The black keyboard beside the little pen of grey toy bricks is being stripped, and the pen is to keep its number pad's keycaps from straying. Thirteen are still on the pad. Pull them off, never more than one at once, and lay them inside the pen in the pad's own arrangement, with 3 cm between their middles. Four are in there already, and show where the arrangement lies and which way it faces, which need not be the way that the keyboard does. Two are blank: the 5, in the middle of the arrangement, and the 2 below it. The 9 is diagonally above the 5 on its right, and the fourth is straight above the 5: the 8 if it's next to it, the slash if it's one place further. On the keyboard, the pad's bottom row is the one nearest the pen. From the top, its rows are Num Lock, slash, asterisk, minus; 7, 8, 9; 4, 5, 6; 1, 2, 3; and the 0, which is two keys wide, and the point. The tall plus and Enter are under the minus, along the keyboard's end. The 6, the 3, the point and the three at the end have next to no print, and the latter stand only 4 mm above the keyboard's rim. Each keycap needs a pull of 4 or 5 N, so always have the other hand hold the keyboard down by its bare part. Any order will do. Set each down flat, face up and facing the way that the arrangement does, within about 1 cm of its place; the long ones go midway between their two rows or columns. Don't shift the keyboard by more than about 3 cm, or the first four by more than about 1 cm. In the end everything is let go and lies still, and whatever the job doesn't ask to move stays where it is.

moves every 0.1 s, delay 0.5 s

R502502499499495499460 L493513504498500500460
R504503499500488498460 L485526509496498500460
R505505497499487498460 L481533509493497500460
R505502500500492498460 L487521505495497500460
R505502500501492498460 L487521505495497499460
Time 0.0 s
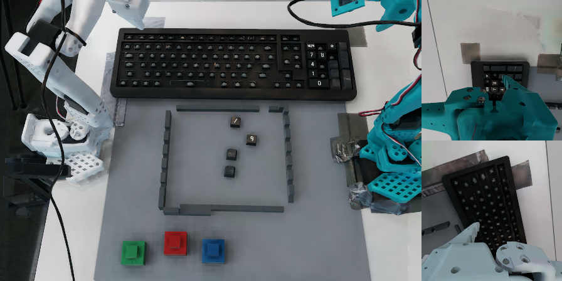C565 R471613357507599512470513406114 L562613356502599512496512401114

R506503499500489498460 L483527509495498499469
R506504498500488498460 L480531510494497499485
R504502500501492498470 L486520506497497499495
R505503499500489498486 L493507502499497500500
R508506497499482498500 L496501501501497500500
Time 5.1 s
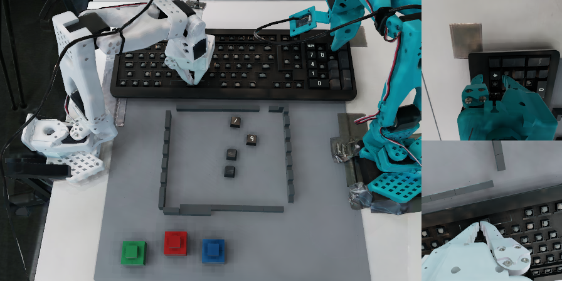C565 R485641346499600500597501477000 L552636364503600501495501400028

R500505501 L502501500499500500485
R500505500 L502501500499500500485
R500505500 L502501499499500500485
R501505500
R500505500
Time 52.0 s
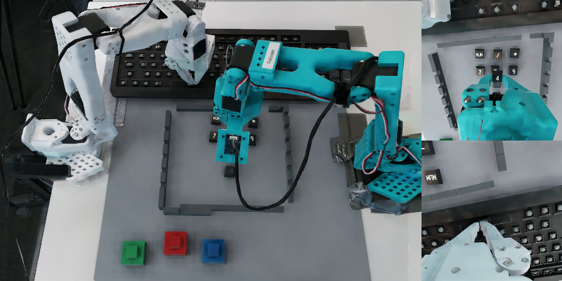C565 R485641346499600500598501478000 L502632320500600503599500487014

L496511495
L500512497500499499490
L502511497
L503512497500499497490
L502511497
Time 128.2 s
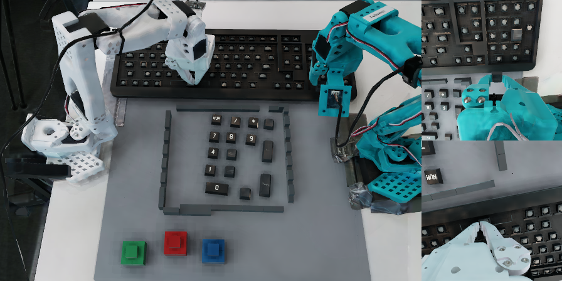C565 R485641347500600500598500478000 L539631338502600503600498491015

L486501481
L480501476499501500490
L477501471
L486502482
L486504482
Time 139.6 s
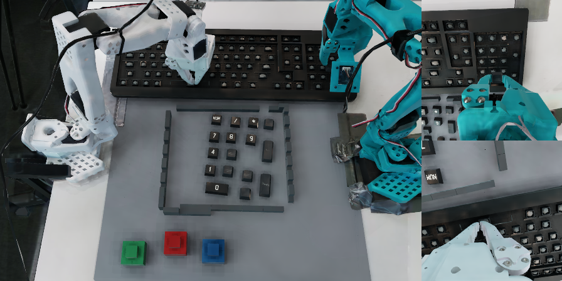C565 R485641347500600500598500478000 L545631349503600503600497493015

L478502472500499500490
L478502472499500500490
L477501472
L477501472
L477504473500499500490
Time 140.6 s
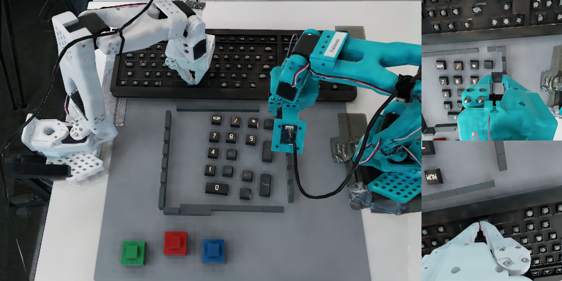C565 R485641347500600500598500478000 L521631324501600503599500488015

L492514488
L493512490
L496507494
L500507497
L500509498
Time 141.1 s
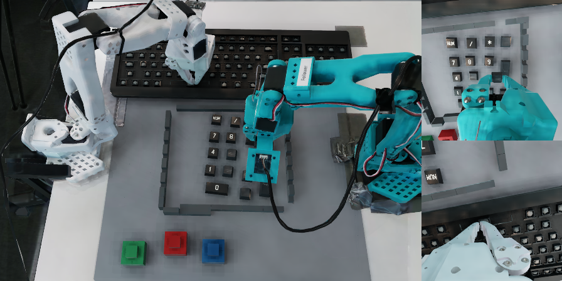C565 R485641347500600500598500478000 L513634315501600502599499486015

L502510498
L504510497
L504511497500499497490
L503508498
L503504500500500499514
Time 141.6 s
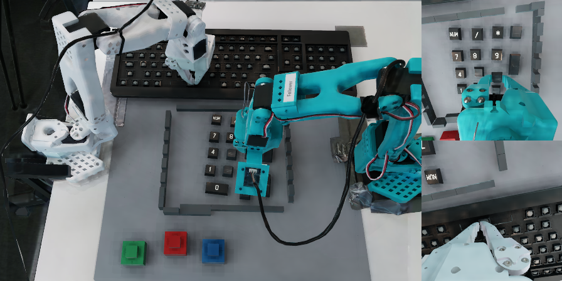C565 R485641347500600500598500478000 L510638312499600502599501486015

L503501501500501500506
L503501500
L502501500
L502501500
L502501500
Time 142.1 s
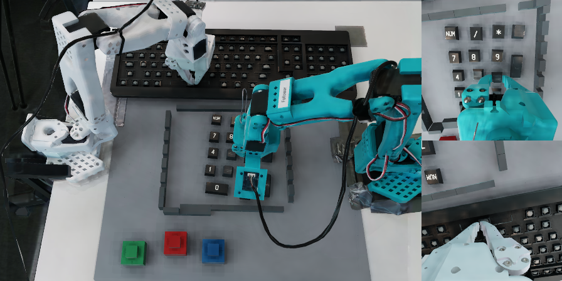C565 R485641347500600500598500478000 L510641312500600502599500486015

L502502500
L502502500
L502501500
hold
hold
hold
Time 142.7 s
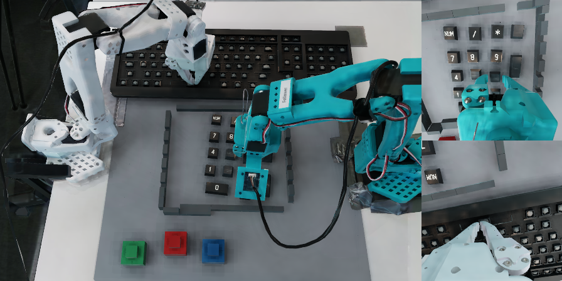C565 R485641347500600500598500478000 L510641312501600502599500486021

R500493500 L500496500
R500486500 L500492499
R493475496499500500540 L499488500
R491464495501500498540 L499485500
R494471497503500497531 L498488500
R490479495503500497512 L504482506500500501537
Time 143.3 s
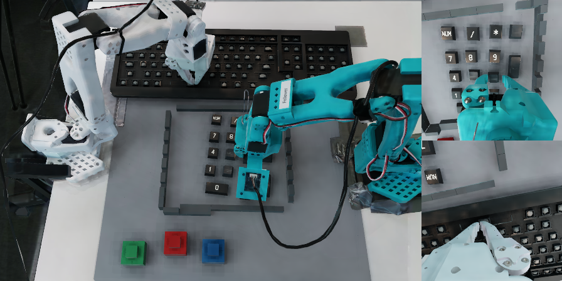C565 R485641347499600500598501478000 L511641312501600502599499486021

R482479491 L512473511500500500537
R482480492502500498500 L510474512500500502525
R491487497502500498500 L515484517500500502507
R497493500502500498500 L523492522
R498495500 L529496523
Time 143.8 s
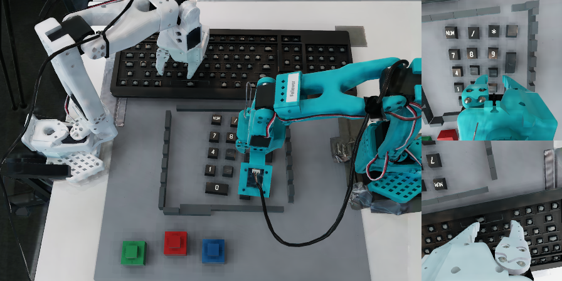C565 R482632344497600498598502478038 L512636311502600502599498486026

R498495500 L520497516
R499494501502501498500 L520498516500502499500
R499495501 L526500520
R500496500 L530500523
R499498500 L521500515
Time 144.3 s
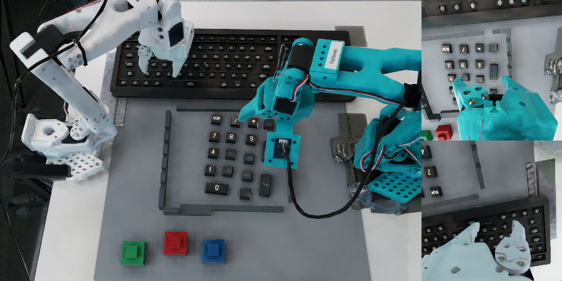C565 R477628341498600498598502479039 L521627319500600503599500487056

L520500516499502499500
L524500521
L526500522
L520500516
L517500513499502499500
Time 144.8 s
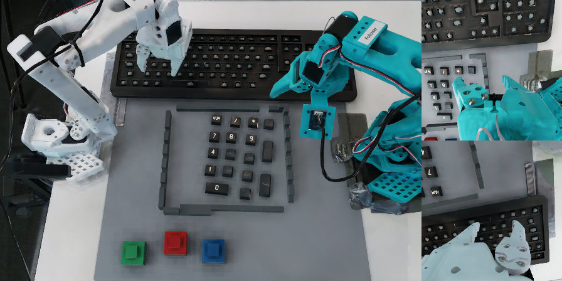C565 R477627341499600499598501478039 L533626329501600503599499487056

L515499512
L514499510
L511500508
L509500507
L508500506
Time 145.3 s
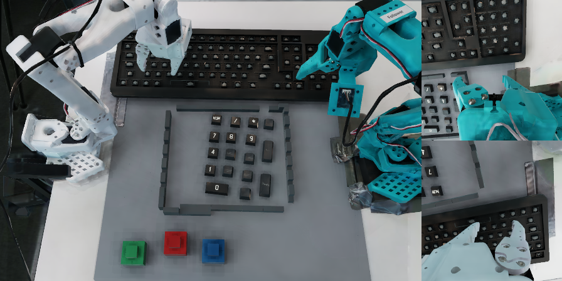C565 R477627342499600499598501478039 L544627337503600502599498486056

L507500506
L506500506
L507499506
L506499505
L504499503
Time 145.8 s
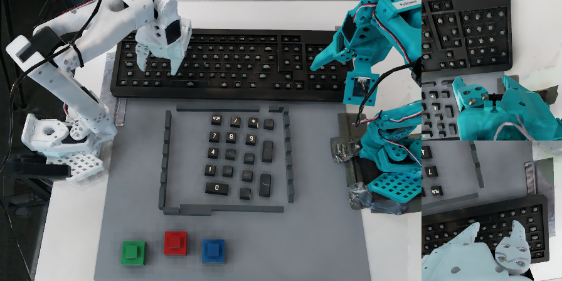C565 R477627342499600499598501478039 L549627341503600501599497486056

L502500502
L501500502
hold
hold
hold
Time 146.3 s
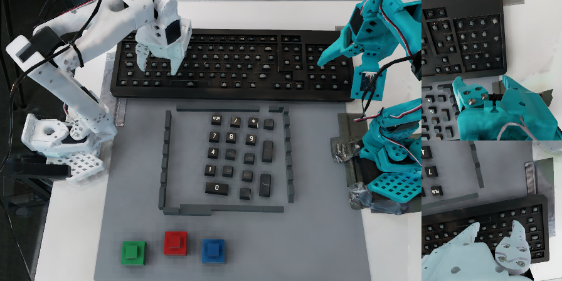C565 R477627342499600499598501478039 L552627343503600502599497485056

hold
hold
hold
hold
hold
hold
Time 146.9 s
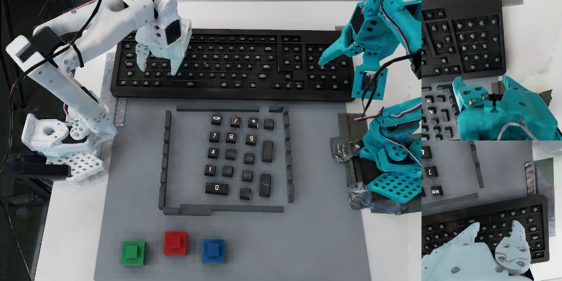C565 R477627342499600499598501478039 L552627343503600501599497485056

hold
hold
hold
hold
hold
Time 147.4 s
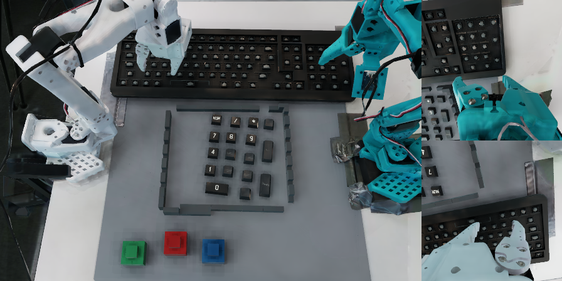C565 R477627342499600499598501478039 L553627343503600501599497485056

hold
hold
hold
hold
hold
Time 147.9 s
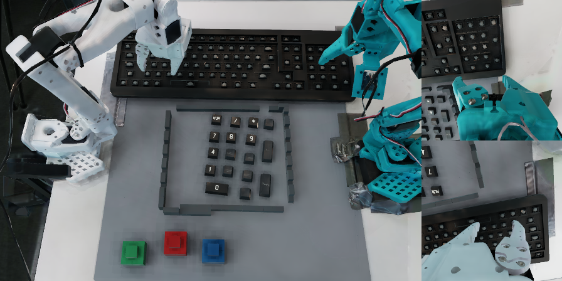C565 R477627342499600499598501478039 L553626343503600502599497485056

done
